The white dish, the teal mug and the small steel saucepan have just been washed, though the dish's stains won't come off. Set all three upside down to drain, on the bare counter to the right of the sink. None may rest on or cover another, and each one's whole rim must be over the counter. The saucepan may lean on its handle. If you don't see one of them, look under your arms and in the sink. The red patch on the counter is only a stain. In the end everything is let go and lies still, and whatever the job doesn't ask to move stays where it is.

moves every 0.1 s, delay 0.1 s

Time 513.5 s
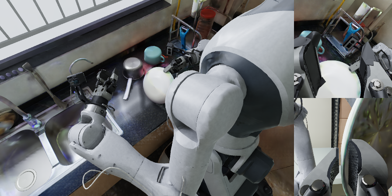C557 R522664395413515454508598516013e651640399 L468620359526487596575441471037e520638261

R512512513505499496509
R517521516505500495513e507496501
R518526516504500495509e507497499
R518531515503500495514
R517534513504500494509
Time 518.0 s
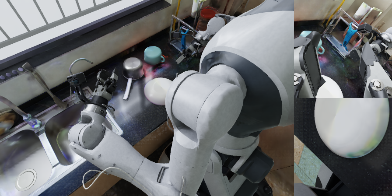C557 R542668416433570475532558575118e660626412 L468620359526487596575441471037e520638261

done
